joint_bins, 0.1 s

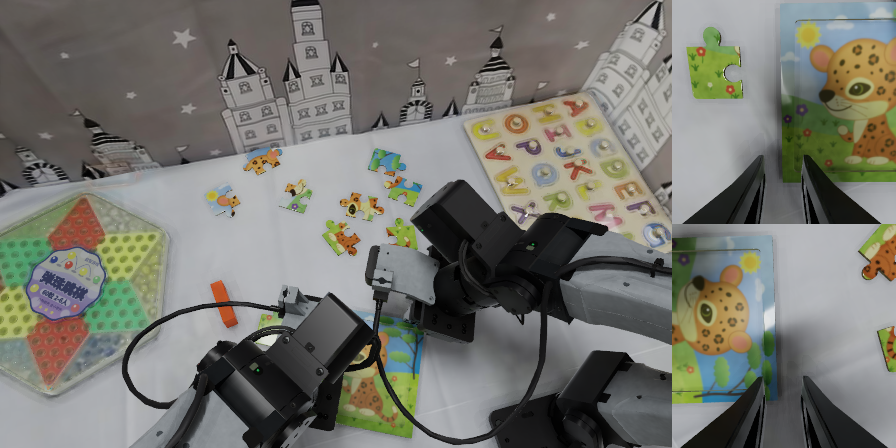R joints 32 67 31 -34 -12 -30, 175 -77 42, 17 35 -92, 90 -43 0, 28. L joints -57 63 31 -47 -7 -31, 121 82 41, 21 -10 -97, -43 -90 0, 28. Camera 7 67 684, 43 -11 -90, -25 -97 0

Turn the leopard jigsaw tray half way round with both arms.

128 128 128 128 128 128 70 128 128 128 128 128 128 68
